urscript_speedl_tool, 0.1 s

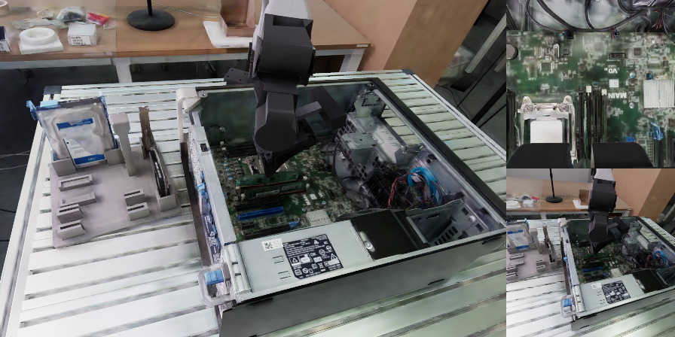R 84 441 411, 33 94 6, 28 -3 -96, 0. Camera 512, 9 72 69, 99 -12 0

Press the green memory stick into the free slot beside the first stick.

speedl(in_tool([-0.008, 0.006, 0.011, -0.01, 0.02, 0.03]), a=5)
rq_move(255)
